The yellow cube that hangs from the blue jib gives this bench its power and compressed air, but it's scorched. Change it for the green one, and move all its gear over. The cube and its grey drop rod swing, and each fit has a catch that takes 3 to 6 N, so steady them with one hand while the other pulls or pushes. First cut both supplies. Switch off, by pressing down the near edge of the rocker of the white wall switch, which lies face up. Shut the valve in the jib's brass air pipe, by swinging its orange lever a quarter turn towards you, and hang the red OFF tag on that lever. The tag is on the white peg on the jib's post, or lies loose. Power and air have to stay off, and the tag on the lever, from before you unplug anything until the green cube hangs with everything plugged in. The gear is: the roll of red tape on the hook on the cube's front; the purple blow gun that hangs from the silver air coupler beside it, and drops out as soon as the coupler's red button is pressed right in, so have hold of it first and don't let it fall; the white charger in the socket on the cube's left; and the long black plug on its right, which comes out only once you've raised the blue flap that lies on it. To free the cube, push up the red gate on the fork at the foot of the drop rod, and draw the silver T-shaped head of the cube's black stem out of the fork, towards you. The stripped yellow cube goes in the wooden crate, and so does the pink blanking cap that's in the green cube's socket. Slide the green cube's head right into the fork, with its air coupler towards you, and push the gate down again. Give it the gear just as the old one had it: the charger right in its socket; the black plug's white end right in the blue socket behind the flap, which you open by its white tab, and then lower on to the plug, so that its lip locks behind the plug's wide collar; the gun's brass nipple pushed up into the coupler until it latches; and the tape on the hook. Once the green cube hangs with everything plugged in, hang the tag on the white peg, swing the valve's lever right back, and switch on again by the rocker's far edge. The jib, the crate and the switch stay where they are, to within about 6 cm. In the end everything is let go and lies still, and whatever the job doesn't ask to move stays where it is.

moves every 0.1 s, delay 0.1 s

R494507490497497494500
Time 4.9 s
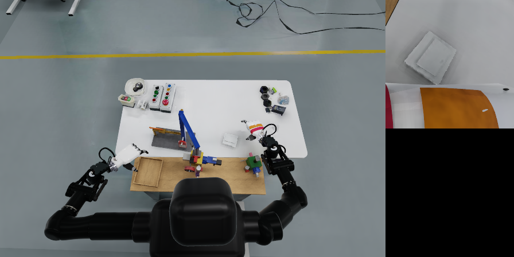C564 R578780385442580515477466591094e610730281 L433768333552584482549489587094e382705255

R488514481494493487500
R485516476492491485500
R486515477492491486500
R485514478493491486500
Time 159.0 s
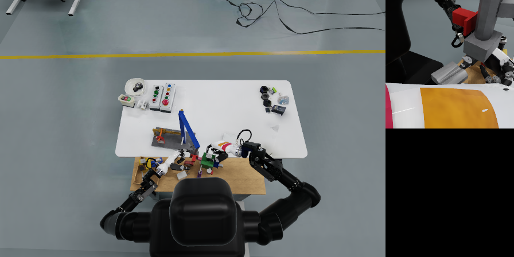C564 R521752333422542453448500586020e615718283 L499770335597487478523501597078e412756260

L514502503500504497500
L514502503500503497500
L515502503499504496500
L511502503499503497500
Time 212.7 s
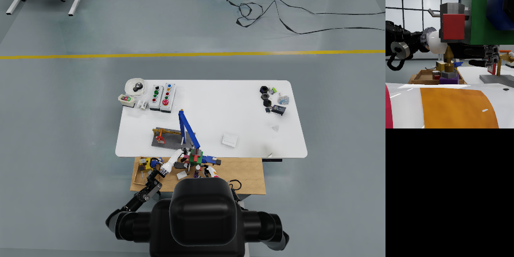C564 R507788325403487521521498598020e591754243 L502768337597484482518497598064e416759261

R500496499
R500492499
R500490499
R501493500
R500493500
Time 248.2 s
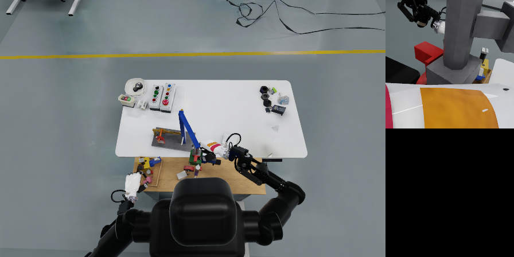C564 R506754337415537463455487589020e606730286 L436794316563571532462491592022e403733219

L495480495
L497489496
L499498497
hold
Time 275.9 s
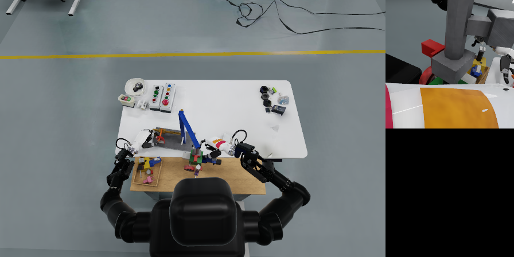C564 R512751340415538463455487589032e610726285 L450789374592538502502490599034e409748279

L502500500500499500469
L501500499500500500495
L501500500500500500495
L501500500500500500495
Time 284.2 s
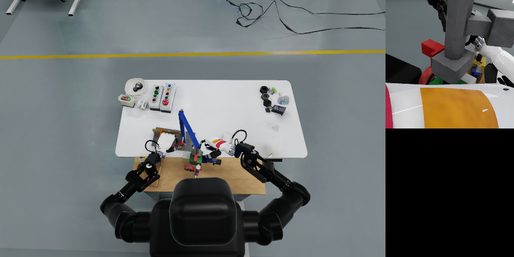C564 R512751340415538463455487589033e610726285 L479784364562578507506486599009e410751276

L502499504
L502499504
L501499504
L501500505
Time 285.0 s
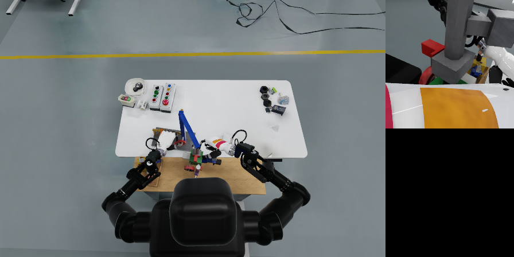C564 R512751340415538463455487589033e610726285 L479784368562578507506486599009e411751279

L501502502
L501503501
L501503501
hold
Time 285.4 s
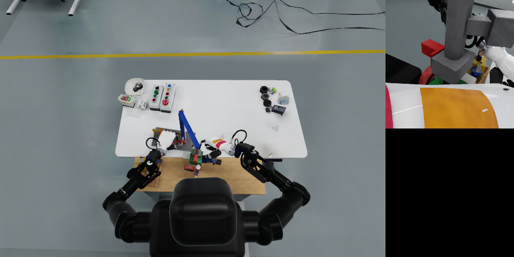C564 R512751340415538463455487589033e610726285 L479786368562578507506486599009e412751279

hold
hold
hold
L501499500500500500526
L500499500500500500526
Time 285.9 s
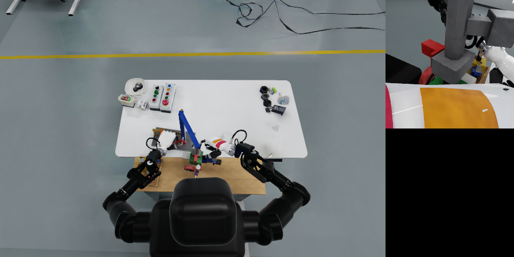C564 R512751340415538463455487589033e610726285 L480786368562578507506486599011e412751279

L500500500500500500516
L500500500500500500505
hold
hold
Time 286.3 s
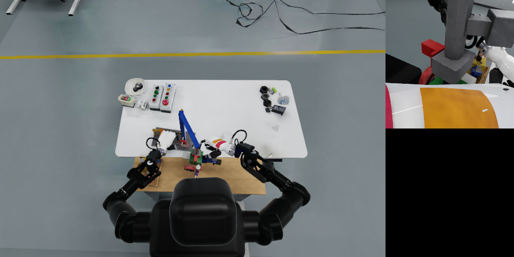C564 R512751340415538463455487589033e610726285 L480786368562578507506486599025e412751279

hold
L495493499
L490487499
L485484500
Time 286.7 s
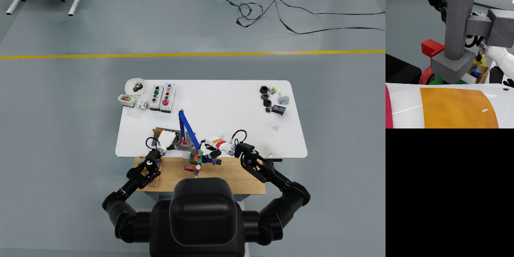C564 R512751340415538463455487589033e610726285 L478783368563577507506486599025e410750279

L484485499
L486489498500504507515
L487493497500509512515
L488490499501510513520
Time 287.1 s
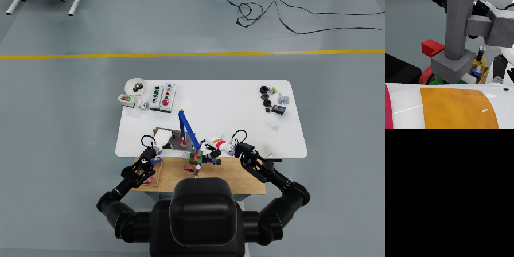C564 R512751340415538463455487589033e610726285 L474778366557582502514488598036e406745280

L487490501501510514516
L488490500501510514521
L488489501501509514516
L487490500501509512517
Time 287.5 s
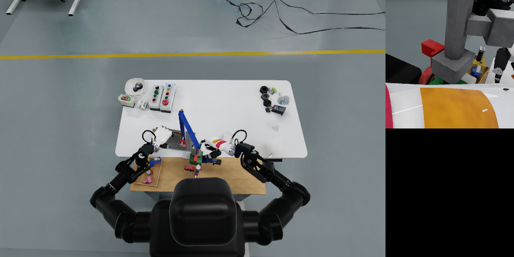C564 R512751340415538463455487589033e610726285 L469776365539592495530493595060e401738284

L485491500501508510513
L485494500501506509507
L486496499501505508510
L485497498500505508509
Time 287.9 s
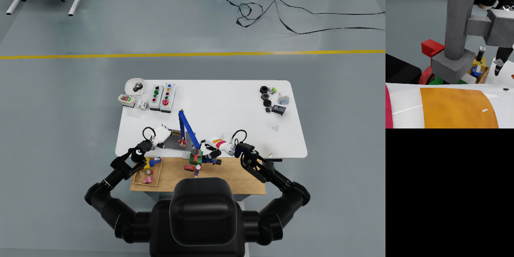C564 R512751340415538463455487589033e610726285 L464774364526596492541497591073e398731286

L484497497500505508505
L485497499500504506500
L486498498500505506510
L484498498500505507510
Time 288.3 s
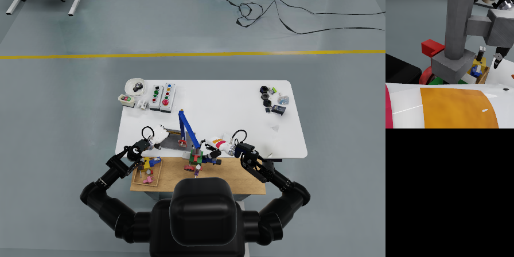C564 R512751340415538463455487589033e610726285 L459773362516598489549502587080e396727286

L483497498500505508506
L484497499500504507500
L485497499500504507509
L484498498500504507509e494480501
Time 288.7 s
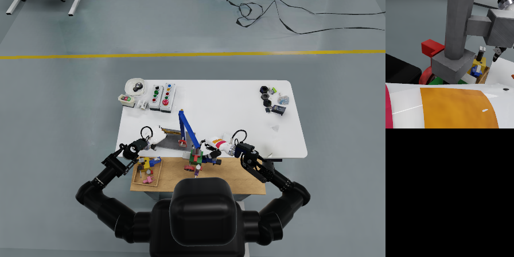C564 R512751340415538463455487589033e610726285 L454773361505599488555508583086e393721286

L484497498500505507506e494479501
L484492503502504506500
L491501503502502503500
L496510501
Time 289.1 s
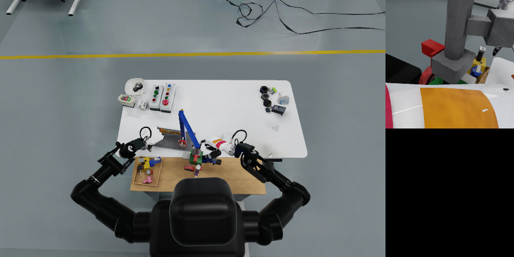C564 R512751340415538463455487589033e610726285 L449773360497599488559512580089e392717286

L497515500
L498514500e501497503
L493509501e499492501
L487497506
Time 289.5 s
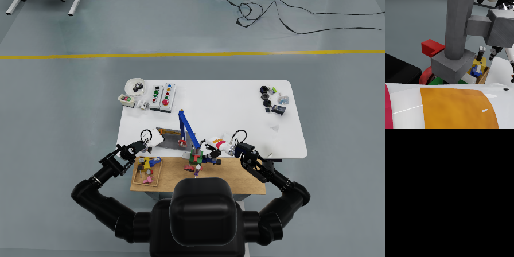C564 R512751340415538463455487589033e610726285 L448778360497599487559512580089e392716285

L483498505
L487501502
L486501504
L485501506
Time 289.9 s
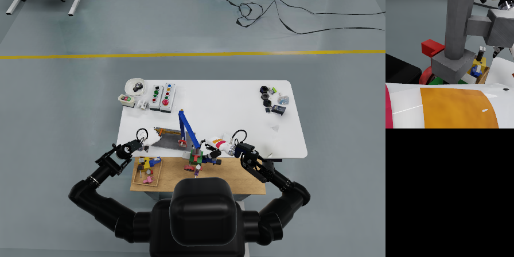C564 R512751340415538463455487589033e610726285 L444777361497599488560511579089e391714285

L483501508e499491502
L487501506e500491503
L489496510
L489497512
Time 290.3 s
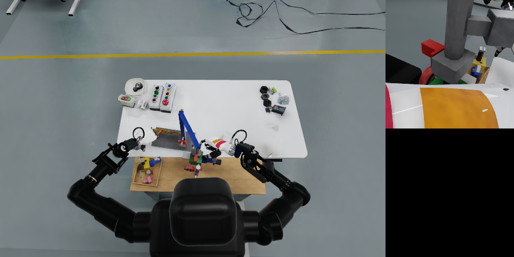C564 R512751340415538463455487589033e610726285 L439778363497599487559512580089e391712285

L488499512
L492499509
L493499510
L493500513
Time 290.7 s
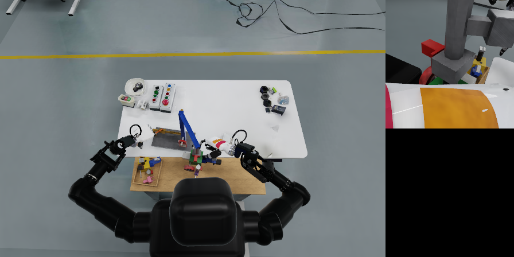C564 R512751340415538463455487589033e610726285 L435778367497599487559512580089e391712287

L493500515e506495511
L496500511e505494509
L498493515
L499496514
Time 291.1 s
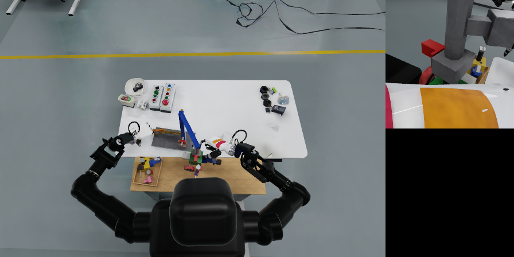C564 R512751340415538463455487589033e610726285 L433778371496599487559512580089e393711290

L500499513
L500499511
L501499508
L501499506e504494506
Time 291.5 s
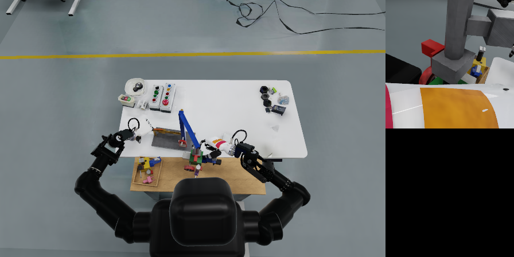C564 R512751340415538463455487589033e610726285 L432778375497599487559512580089e395711293

L501499503e503494505
L500495505
L500496500
L500496496
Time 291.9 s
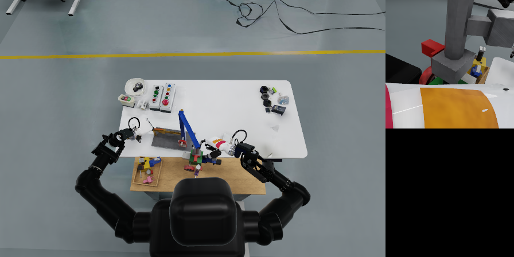C564 R512751340415538463455487589033e610726285 L433778376496599488559512580089e396710293

L499495495
L498497497
L498488496
L499478493
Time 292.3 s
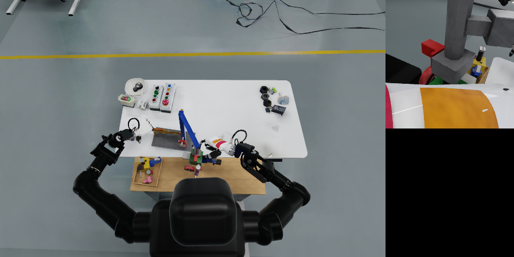C564 R512751340415538463455487589033e610726285 L433776374496599488559512580089e394709292

L499483496
L498494500
hold
hold
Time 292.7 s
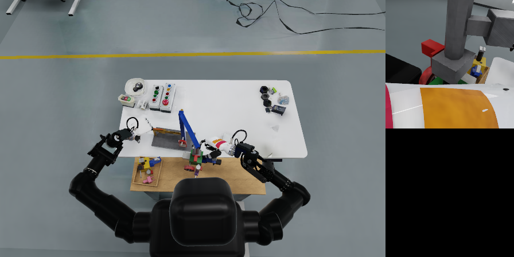C564 R512751340415538463455487589033e610726285 L433772372497599488559512580089e393707290

L499506501
L498512501
L499516500499499501500
L500516500
L500511500
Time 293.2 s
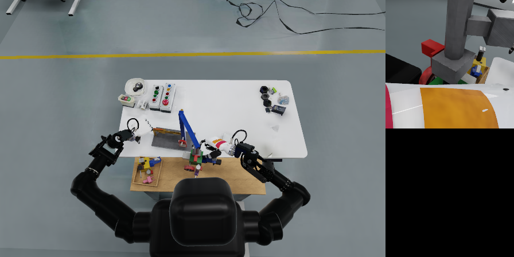C564 R512751340415538463455487589033e610726285 L432776373496599488558512580089e394709291

L500505504
L501502509
L502501511
L502500511
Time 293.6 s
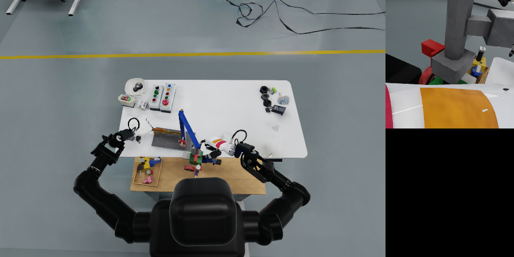C564 R512751340415538463455487589033e610726285 L432778376496599487558513581089e395710293

L502500506
L502500503
L501499497
L501497492
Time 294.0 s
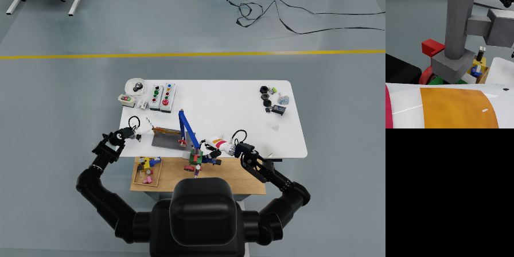C564 R512751340415538463455487589034e610726285 L432778377496599487558513580089e396710294

L499497489e493491493
L497499494e496492496
L499479493
L502463486
